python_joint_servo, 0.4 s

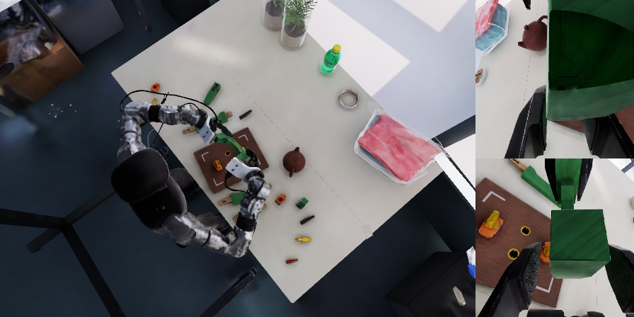R joints -36 -49 16 -14 10 10 66, 299 -49 161, 25 82 -51, 83 9 55, 55. L joints -38 61 -32 -25 -19 21 -38, 300 41 142, 42 -76 -49, -82 -10 -56, 26. Camera 107 -282 1257, 15 21 -97, 79 -61 -1
right.servo_j([-0.621, -0.847, 0.281, -0.241, 0.174, 0.176, 1.155])
right.gripper.move(0.055)
left.servo_j([-0.658, 1.072, -0.567, -0.438, -0.340, 0.373, -0.663])
left.gripper.move(0.026)

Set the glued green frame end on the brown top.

right.servo_j([-0.623, -0.845, 0.285, -0.235, 0.174, 0.167, 1.159])
right.gripper.move(0.000)
left.servo_j([-0.658, 1.072, -0.567, -0.438, -0.340, 0.373, -0.662])
left.gripper.move(0.000)
